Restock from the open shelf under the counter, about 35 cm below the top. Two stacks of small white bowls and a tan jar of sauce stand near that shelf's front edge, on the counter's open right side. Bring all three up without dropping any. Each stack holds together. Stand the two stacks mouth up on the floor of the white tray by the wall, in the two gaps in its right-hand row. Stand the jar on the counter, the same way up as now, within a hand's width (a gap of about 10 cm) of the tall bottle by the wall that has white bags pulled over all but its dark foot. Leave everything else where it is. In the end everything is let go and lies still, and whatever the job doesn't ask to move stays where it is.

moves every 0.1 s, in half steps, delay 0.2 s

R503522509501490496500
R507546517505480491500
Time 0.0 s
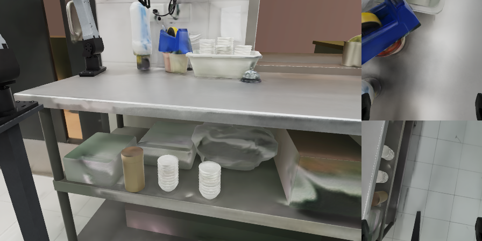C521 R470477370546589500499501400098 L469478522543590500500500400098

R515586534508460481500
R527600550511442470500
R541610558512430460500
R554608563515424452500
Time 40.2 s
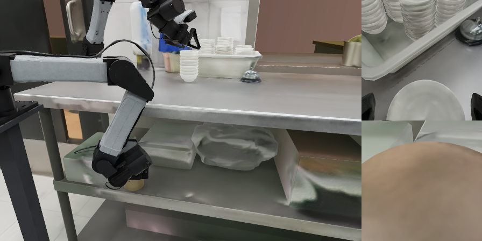C521 R459616442498537593600502501097 L514516491566557549560499420089

R506500500 L494540498
R504498499 L497540497
L499526496
L501516496
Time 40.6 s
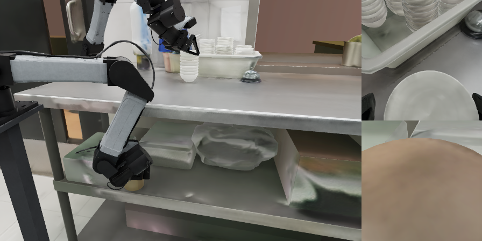C521 R460617442500538592600500499097 L514522491564558550560502420089

L501508496
L501506498
L499506498
L498506499
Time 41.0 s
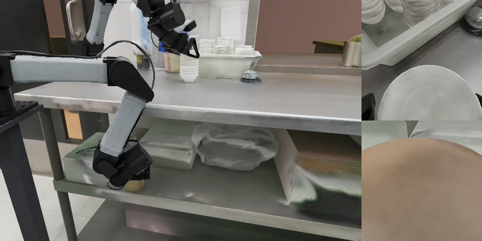C521 R460617442500538592600500499097 L514523491565557550560501420089

L498506499
L498506499
hold
hold
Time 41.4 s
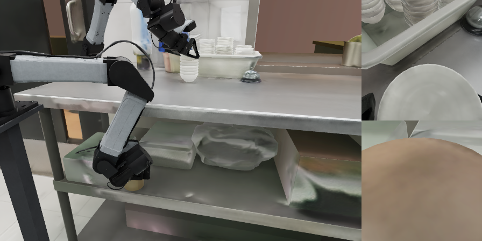C521 R460617442500538592600500499097 L514524491565557550560501420089

hold
hold
L502502494
L505504489
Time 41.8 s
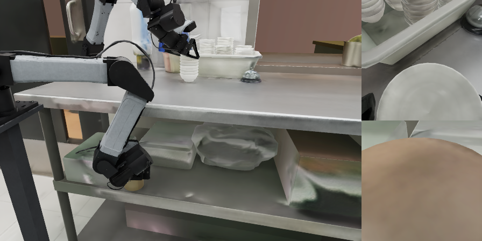C521 R460617442500538592600500499097 L514524491565558550560501420089

R501498502500500500460 L505502489500502500460
R501498502500500500460 L505498491500500500460
R502498501500500500460 L504492493499500498460
R504498501501500498460 L504492495500500500460
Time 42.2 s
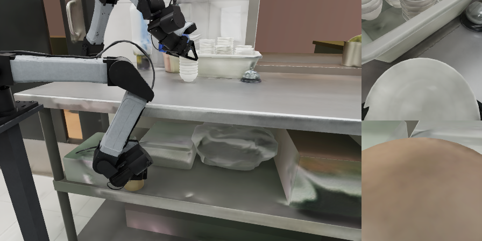C521 R460617442500538592600501500077 L514526490565558550560502420072

R502498501500500500460 L504492495500500500460
R502498501500500500460 L504492495
L503492497
L503492497
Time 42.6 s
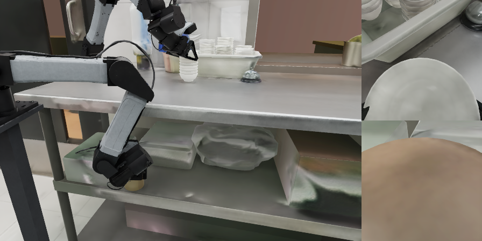C521 R460617442500538592600501500076 L514526490564558550560502420072

R503480497 L503464497
R502464492 L503434497
R501450471 L502396499
R505438456506500494490 L503368505500498494490
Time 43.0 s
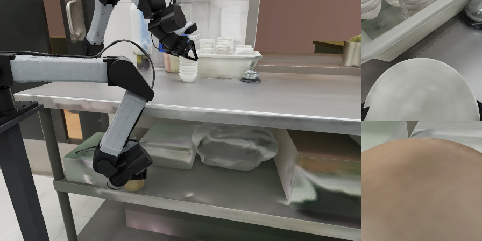C521 R460616442500540592600502499076 L514525489563560549559503420072

R519436424509506490490 L500354515502498494490
R522438406512510489490 L495348522502498494490
R535440392514528490490 L493370529
R544436390516542490490 L491390535507498498490
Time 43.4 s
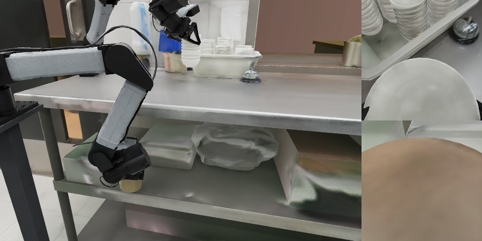C521 R461611432505545589600504492076 L516509487565560547559500419072

R554428393517554491490 L490432533508498500490
R570420396516560488490 L491460529508498502490
R581380408515556486490 L497478524508498500490
R586346418510550482490 L500482521507498498490
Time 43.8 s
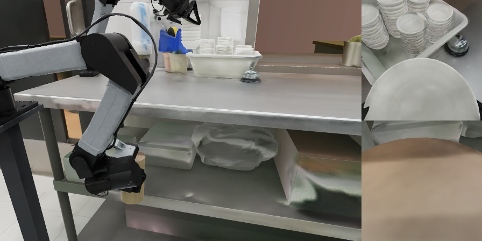C521 R467606412530546584593504464076 L515495488565560547559499419072

R569310446508530481490 L505478518504498495490
R551298472508516480490 L507478517504498495490
R528300490509504486490 L505478516502498494490
R509312499509500492490 L506480514502498494490
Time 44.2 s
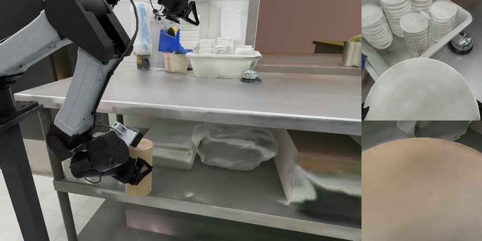C521 R477584399552544573581502441076 L514495489564560548559502419072

R498318501510498501490 L503480509500498494490
R493324502511498504490 L501480504500498494490
R491326503512498508490 L501480502500498494490
R486330506514498510490 L499482502500498494490
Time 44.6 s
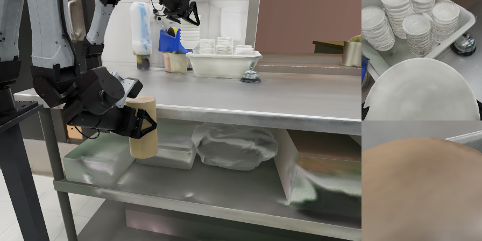C521 R480552397557540571579495439076 L515495490563560549559503419072

R483334528513494512490 L499486502
R482332547512490510490 L498492501
R473368596510482509490 L498494499
R464402638510476507490 L498494499
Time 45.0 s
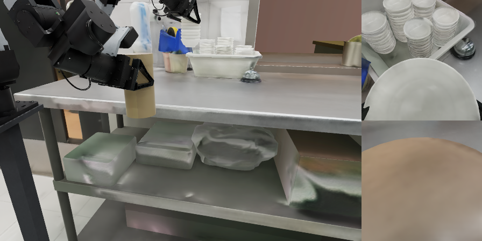C521 R479526398558540571579495439076 L515493491564558550559503420072

R461446662510474507490 L498496499
R467466661508476502490 L498496499
R481474651506482495490 L498496499
R495464645506486487490
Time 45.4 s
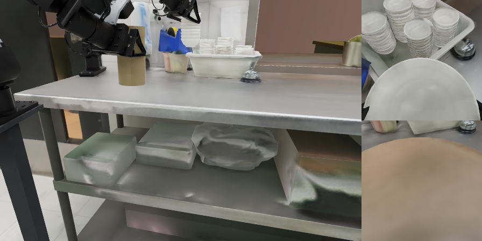C521 R470514421541542581588503453076 L515493491564558550560503420072

R516454612510494480490
R531448585513500479490
R544440549514506475490
R549434530515506471490
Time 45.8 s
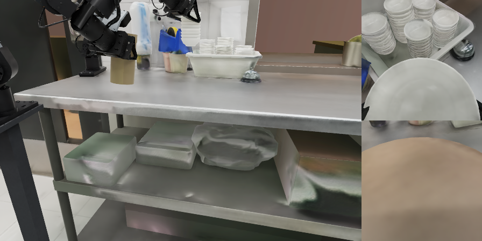C521 R460519443525548584594509466076 L515492491565558550560502420072

R547428523518504470490
R544428522518502470490
R541430523517500472490
R539432522517500472490
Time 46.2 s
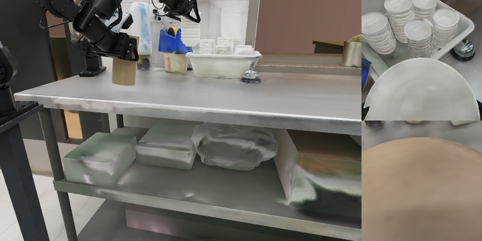C521 R461520445528549583593509463076 L515492491565558550560502420072

R537434522515500473490
R532438518514500475490
R523450515511498478490
R514468509509500484490
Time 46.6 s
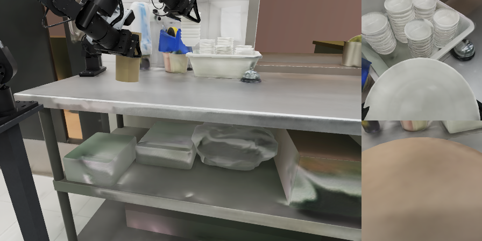C521 R464516446530545584593506463076 L515492491565558550560502420072

R507482504505500491490
R503490503504500495490
hold
hold
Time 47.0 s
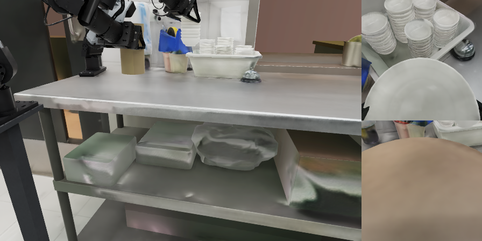C521 R467511447534540585593501463076 L515492491565558550560502420072

hold
R498504499
R496504499
R496504499
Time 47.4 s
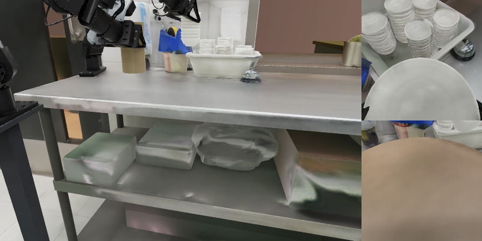C521 R467511448534539586593500463076 L515492491565558550560502420072

R496504499
R498504499
R498504499
R498504499
R490504524 L512502522504500499490
R485504550499498502490 L524504543509502499490
R476506597498498499490 L542506576516502496490
R478506627498500499490 L557510601522500496490
R486500648 L569512609523502494490
R500482657504510493490 L573516602523504492490
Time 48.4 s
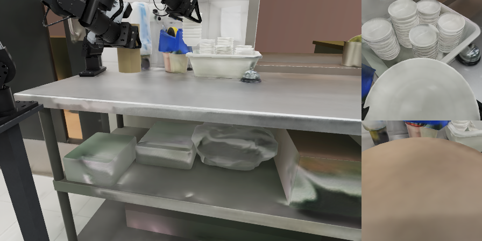C521 R460513458527541587595502469076 L517493498565556552560504420072

R515470657507514490490 L561540575512504493490
R519468656510514488490 L550560549502504494490
R520474653509514490490 L537578528490502497490
R517482650509512492490 L530588518482502499490
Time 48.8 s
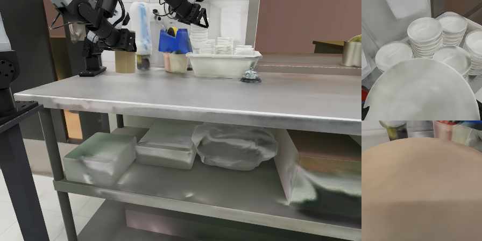C521 R453517484521544587597503475076 L526497517563551559563512423072

R517488648509510492490 L529594509477502499490
R516490645509508492490 L527602506477502501490
R517492643506508494490 L526604504476500503490
R513494642506506495490 L525608499477500506490
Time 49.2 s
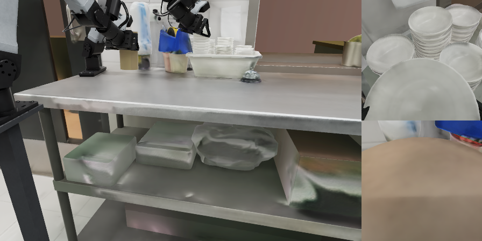C521 R450518510520543588597502477076 L528506522562553558564508424072

R514512619504506495490 L523608494481502507490
R512532596501506496490 L517606493483504509490
R517546555497508497490 L513594491487504509490
R522548530497510497490 L513580491488504507490
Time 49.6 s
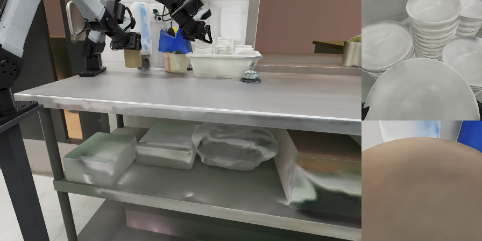C521 R449520533518539590598501480076 L530513524561557555566502425072

R524528511499512498490 L511570493489502507490
R524506510504512495490 L509568492489502507490
R522504509504510495490 L508566494491502508490
R522508509502510494490 L506564494493504508490
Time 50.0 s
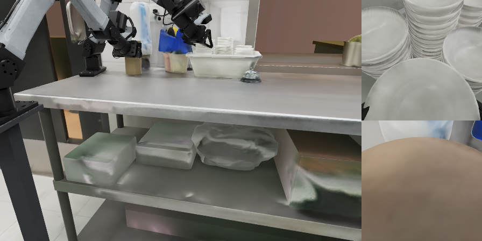C521 R448528537518542589598501480076 L531517524561559553566500425072

R521506506501510496490 L506560494494504506514
R521506506499510496490 L506558494494504506511
R520506504499510496490 L506558494496504507510
R520506504499508496490 L501562496496504511500
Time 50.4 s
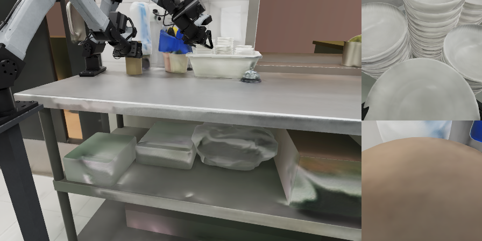C521 R449528538518540590598501480076 L532518524561559552566499425078

R520506504499508496490 L497564495496504513500
R520506504499508496490 L495558496498504514500
R518506503499508498490 L495536496497504510500
R515506500499506498490 L497510495
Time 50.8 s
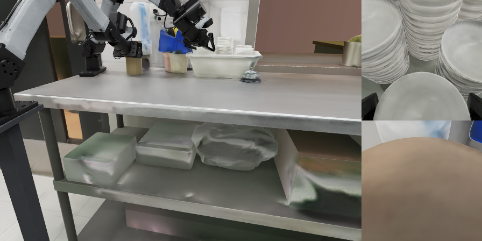C521 R449528538519540590598501479076 L533522524561560551565498424083

R509506497498504499522 L489478488
R505506497498502499522 L477456480
R503506497498502499520 L464428466502504501500
R497528491491500503500 L451402456502506499500
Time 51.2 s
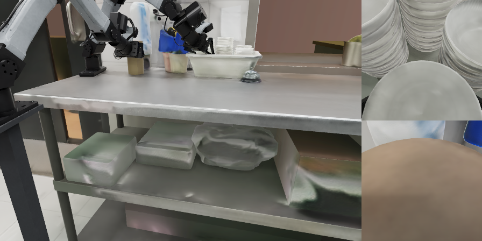C521 R451527539522537590597500476087 L532525523560562550565499424083

R488538463484500505500 L446376431504518495500
R482534442484498505500 L446356418506528487500
R472514408484500505500 L450350405505540485515
R468470392493500504500 L451360395508550488515
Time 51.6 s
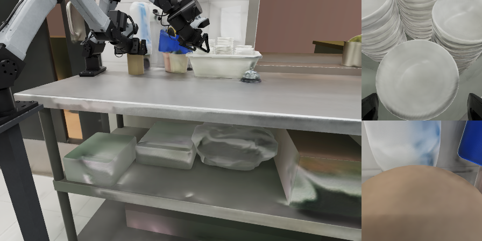C521 R451526539523536590597499475097 L526519516561564547560502420083

R469424388498502501500 L461398409508546494508
R475402392500504500500 L471432424509540499500
R483424411498504501500 L486460458506526500500
R489464428491504503500 L491464481504516499500
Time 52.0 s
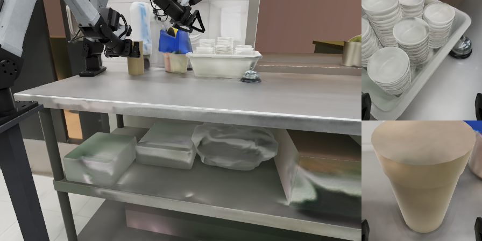C521 R446524523523542588597499475097 L520501499574559532540499409097

R494510450484504505500 L494462492501508496500
R495540463481504507500 L495460494500506494500
R497544470483502507500 L495460496498504493500
R496534474486502506500 L495460496498502493500
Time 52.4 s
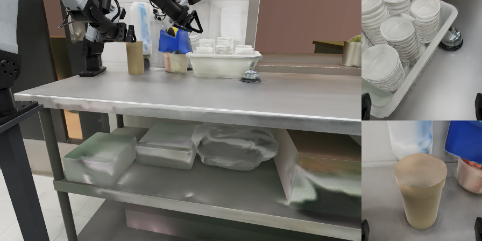C521 R444511516525537589596499474097 L519501496574561528533502406097

R496528478488500505500 L495462496498502493500
R496524478488500505500 L495468496498502493500
R497518482491500503500 L499476496
R498508487 L501488498
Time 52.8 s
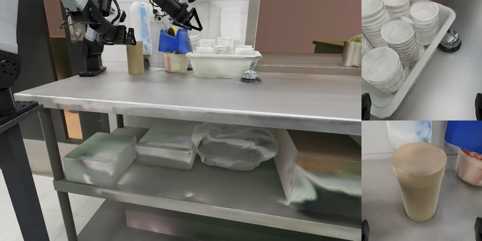C521 R444514514525541588596499473097 L518499496576560527532502405097

R500498494
R499496498
hold
hold
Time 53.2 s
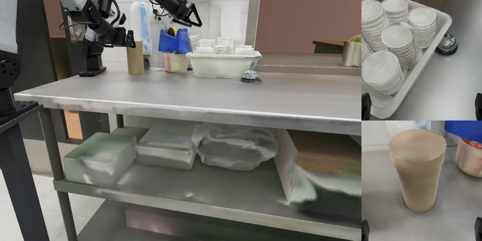C521 R444516512525545586596499473097 L518496495577558526532500405097

hold
hold
hold
hold
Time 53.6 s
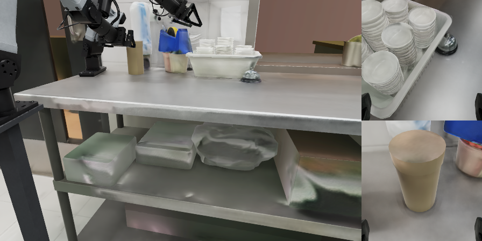C521 R444516512525545586596499473097 L518496495577558526532500405097

hold
hold
hold
hold
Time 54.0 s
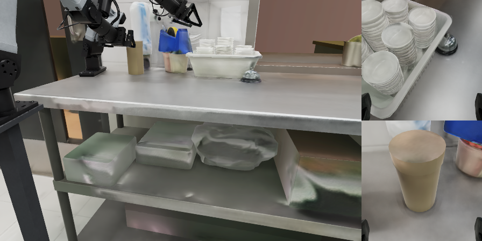C521 R444516512525545586596499473097 L518496495577558526532500405097

hold
hold
hold
hold
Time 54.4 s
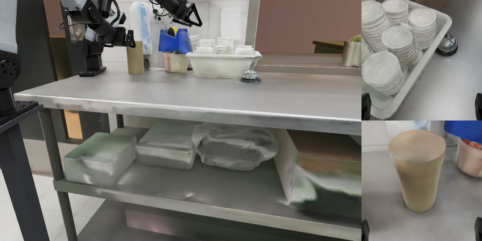C521 R444516512525545586596499473097 L518496496577558526532500405097

done
